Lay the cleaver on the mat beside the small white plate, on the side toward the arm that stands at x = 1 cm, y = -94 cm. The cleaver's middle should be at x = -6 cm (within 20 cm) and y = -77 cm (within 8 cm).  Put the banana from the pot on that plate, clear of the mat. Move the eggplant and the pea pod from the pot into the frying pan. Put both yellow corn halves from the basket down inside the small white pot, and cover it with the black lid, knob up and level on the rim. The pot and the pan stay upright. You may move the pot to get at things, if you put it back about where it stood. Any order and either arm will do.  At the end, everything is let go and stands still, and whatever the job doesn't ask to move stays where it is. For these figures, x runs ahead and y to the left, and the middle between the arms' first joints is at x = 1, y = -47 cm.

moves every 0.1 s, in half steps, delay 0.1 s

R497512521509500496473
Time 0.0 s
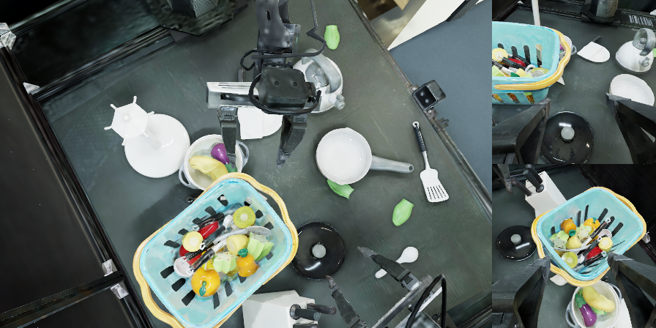C580 R503629270491553416402482499060 L537648236440535572574488567059

R493524543517500494473
R490532559524502491485
R490534568527502490500
R491536569527502490500
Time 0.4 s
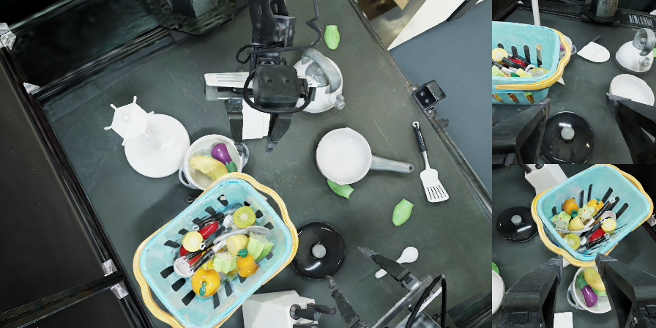C580 R502633276493561421401484497033 L537648236440535572574488567059

R493540570529504490500
R492542572531504491500
R494540569528502491500
R492542568530502492500
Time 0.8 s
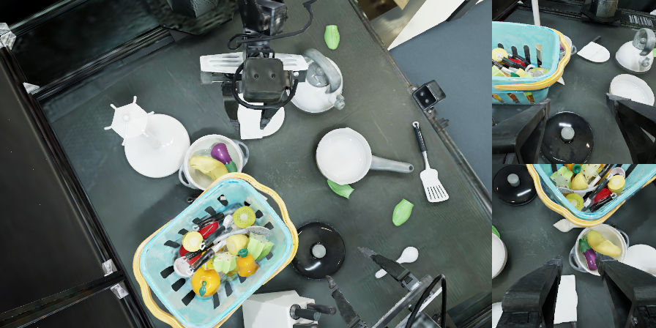C580 R501641288495575434401490496033 L537648236440535572574488567059

R491546569533502492500
R491540562530504492500
R490542559530504492500
R488546563534504494500
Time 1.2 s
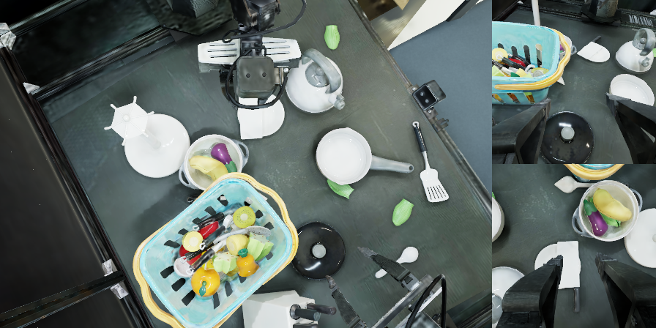C580 R500649299498586449400495494033 L537648236440535572574488567059

R492540553529504494500
R491544555531504495500
R492548560534504497500
R492546553532504498500
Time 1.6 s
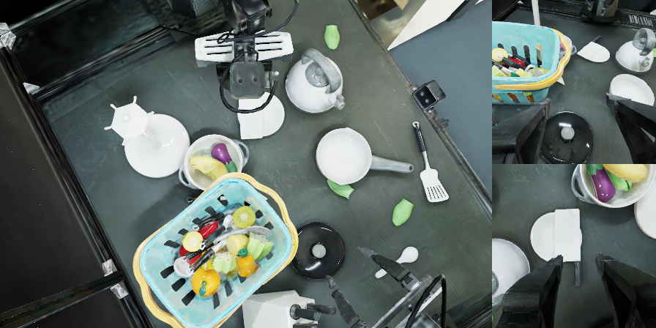C580 R498658311500595469400498494033 L537648236440535572574488567059

R492548553531502500500
R489552554529502499500
R491550550528500500500
R492542542523502500500
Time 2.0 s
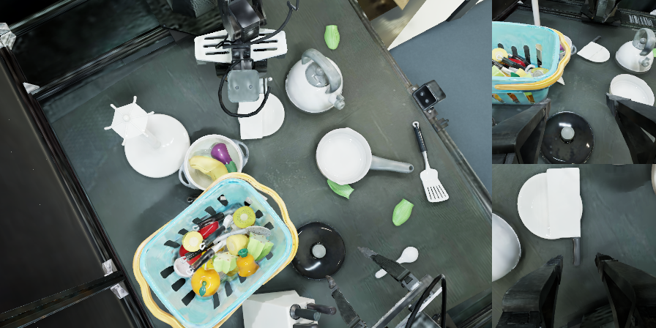C580 R497667320500599486400500495033 L537648236440535572574488567059

R495538532519502500500
R495534525514500499500
R496530519512500500500
R496522514509502501500
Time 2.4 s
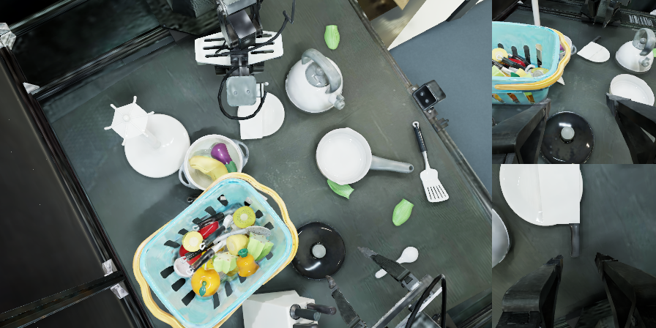C580 R496673325500600496400500494033 L537648236440535572574488567059

R498520508505502499500
R498520503
R500520500
R500520500
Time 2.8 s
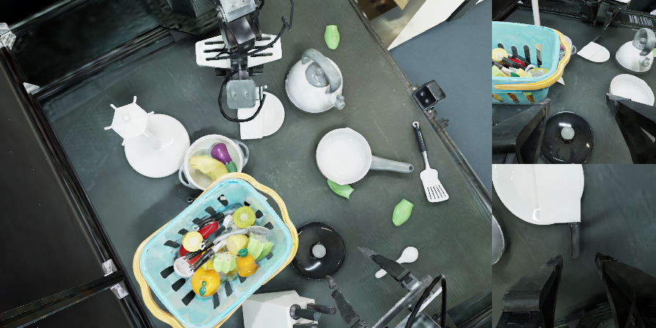C580 R496676326501600499400500495033 L537648236440535572574488567059

R498518499500500500500
R499512502
R499506502
hold
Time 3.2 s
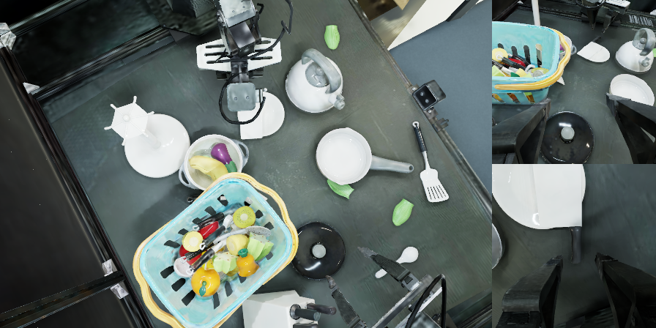C580 R497679326501600498400501495033 L537648236440535572574488567059

R498502503
hold
R501518498500504500500
R504530498
R504532498500506500500
R504520498
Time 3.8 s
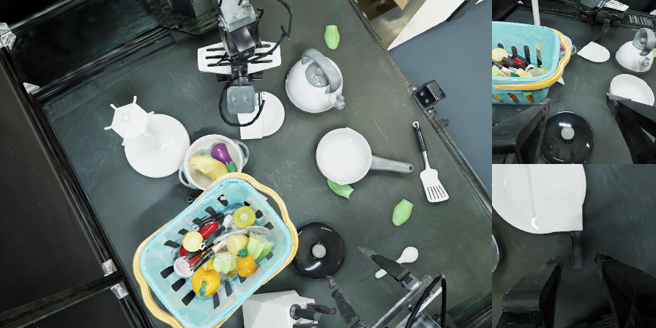C580 R497681326501600499400501496033 L537648236440535572574488567059

R503516499
R502516501
R502518501
R502518501
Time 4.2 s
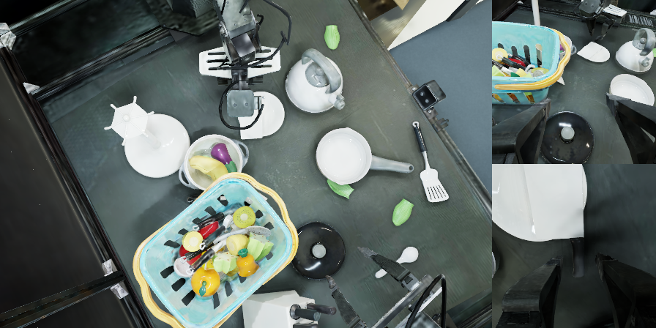C580 R497685325501600499400501498033 L537648236440535572574488567059

R502518501
R501518503
R502512501
R502504501
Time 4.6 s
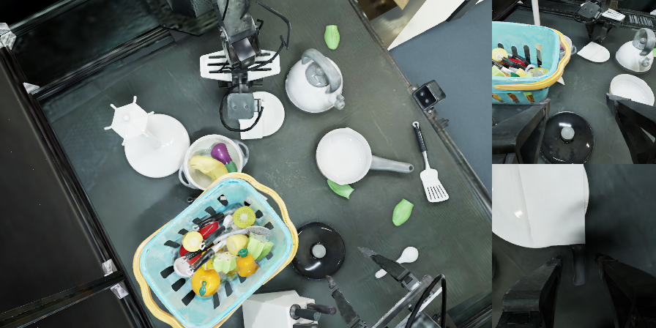C580 R497688325501600499400501498033 L537648236440535572574488567059

hold
hold
hold
R502500501500500500467
R501500503500500500467
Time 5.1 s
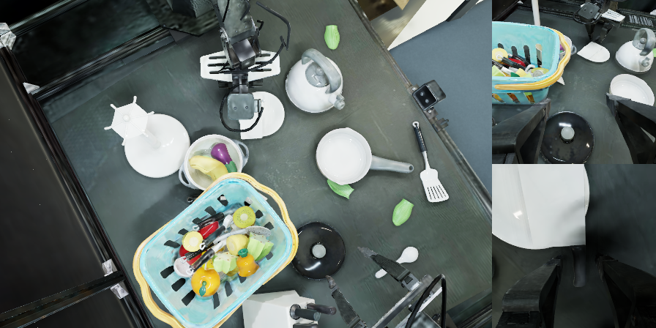C580 R497689325501600499400501498026 L537648236440535572574488567059

R502500501500500500482
R500500500500500500488
R500500500500498500488
R500500500500500500488
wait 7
R507480509498502499490
R513462517497504498490
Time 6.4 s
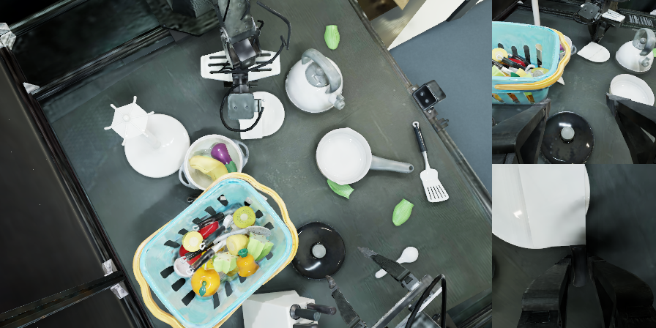C580 R497688326501600499400501498013 L537648236440535572574488567059

R497458533497518498490
R478468545498532499490
R457482542498538499490
R451494536500536500490
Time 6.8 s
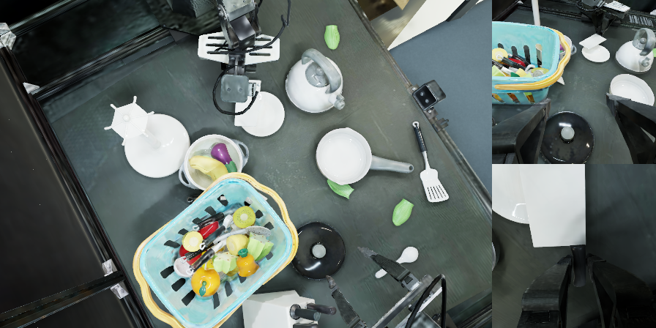C580 R496683332501600497400502510013 L537648236440535572574488567059

R457498521500530500490
R468508514500522500490
R475516511502518501490
R479520508502516501490
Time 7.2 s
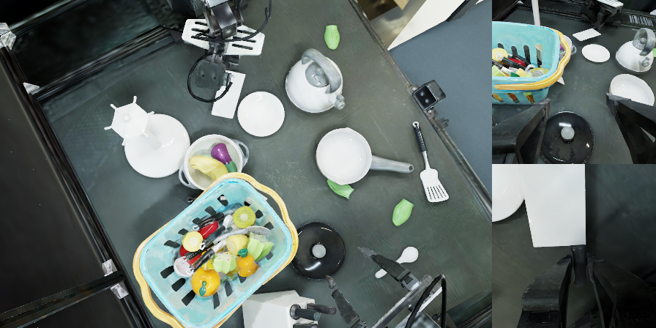C580 R489683336501600497403501525013 L537648236440535572574488567059

R486514503500510500490
R490514501500506500490
R494516499
R496518500
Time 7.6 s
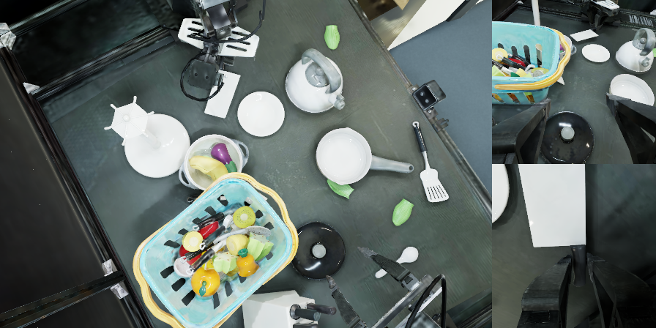C580 R487686337501600497405502530013 L537648236440535572574488567059

R495518501
R495518501502504501490
R496516500
R496510500
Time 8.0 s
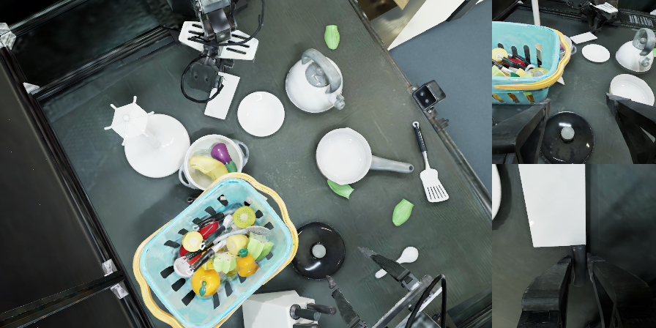C580 R487689337501600498405501530013 L537648236440535572574488567059

R496506500
R494502499
R496502500
R497502498
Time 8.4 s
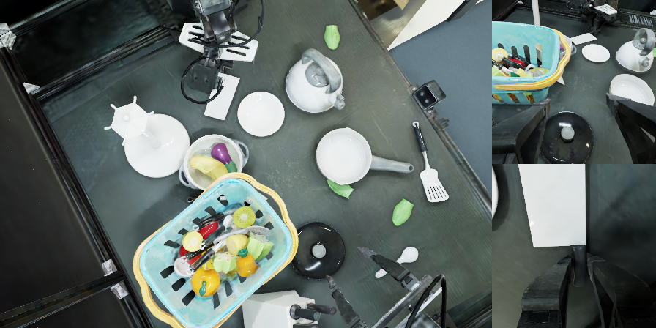C580 R487689337501600498405501530013 L537648236440535572574488567059

R497502498
hold
hold
hold
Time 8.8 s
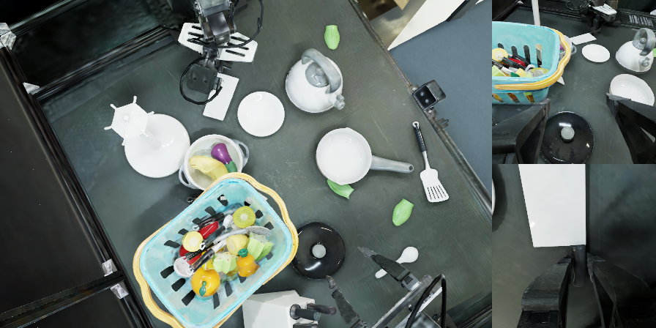C580 R487690337500600498405501531013 L537648236440535572574488567059

hold
hold
R500500500500500500533
R501498498500500500533
R500500500500500500525
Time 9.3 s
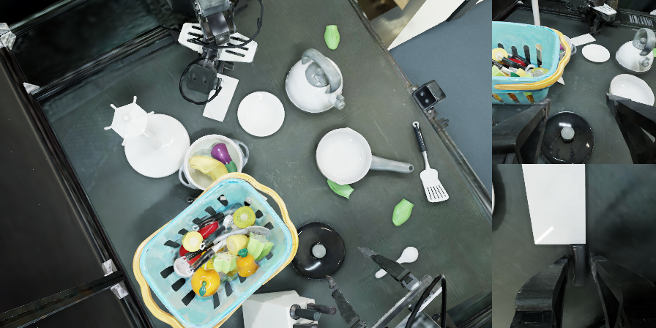C580 R487690337500600498405501532029 L537648236440535572574488567059

R500500500500500500506
hold
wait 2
R501470487497500498500
R504442474495500497500
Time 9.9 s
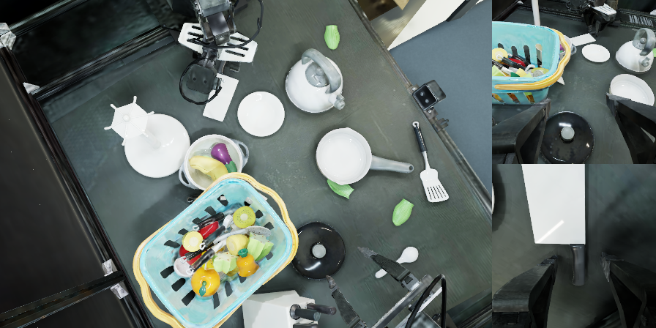C580 R487689337500600498405501532044 L537648236440535572574488567059

R503434460493484496500
R503442453492466498500
R501454447496458500500
R500462442497458498500
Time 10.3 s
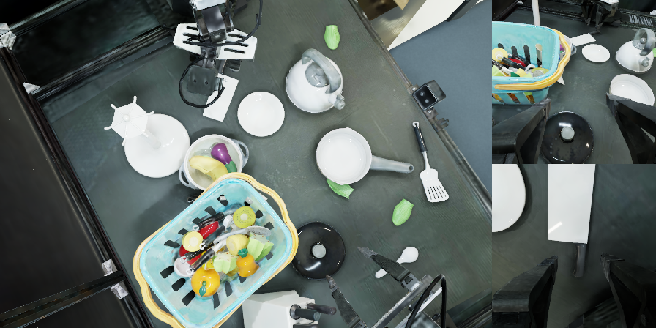C580 R487680331502600496402502519044 L537648236440535572574488567059

R499466439497458498500
R497464438496458500500
R501460433494456499500
R501458428494456499500
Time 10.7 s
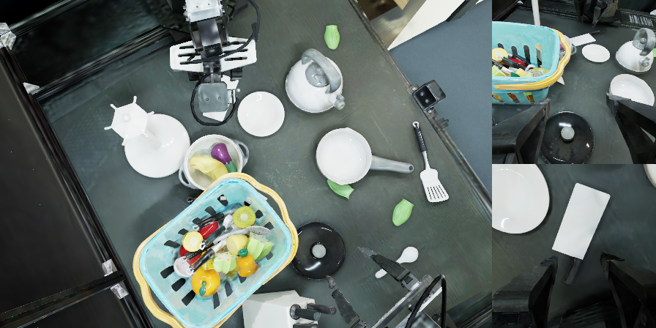C580 R486674322503600495400502491044 L537648236440535572574488567059

R498460429493458500500
R498462429493458500500
R497464431493458500500
R496466432491458499500
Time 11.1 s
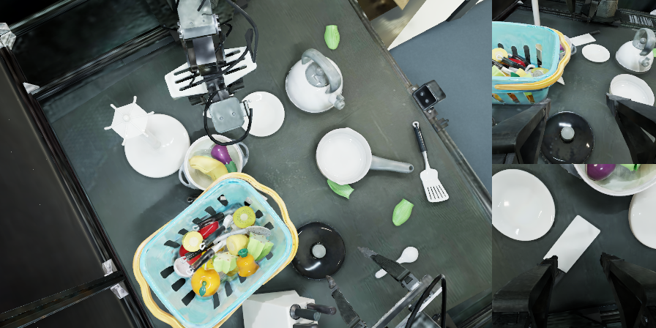C580 R485669310503600493407501464044 L537648236440535572574488567059

R493470438491456499500
R492472439491456499500
R491474441492458502500
R493478442492458502500
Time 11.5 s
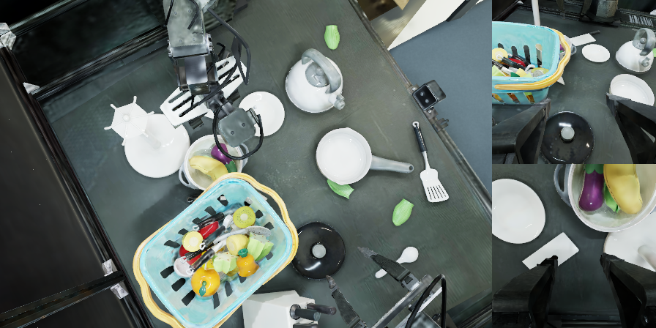C580 R483665300504599490421498439044 L537648236440535572574488567059

R489480437492458502500
R484482432490458501500
R482488433490458501500
R485492440492462502500
